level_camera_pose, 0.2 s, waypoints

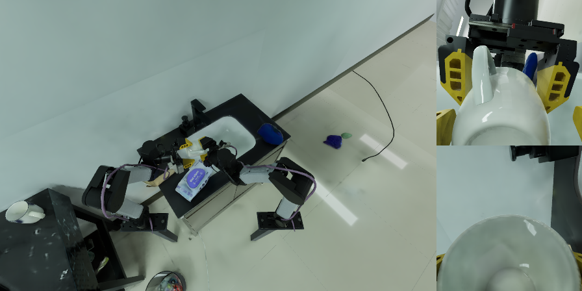R -76 757 469, -70 15 70, 0 98 -21, 83. L -121 758 436, 98 4 21, 4 93 -36, 94. Camera 943, 1 85 53, 100 -1 0
R481689367430515570500598479083 L470690359598504521504593464094

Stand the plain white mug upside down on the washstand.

R481689367430515570500598479061 L471688362597503525506594466094
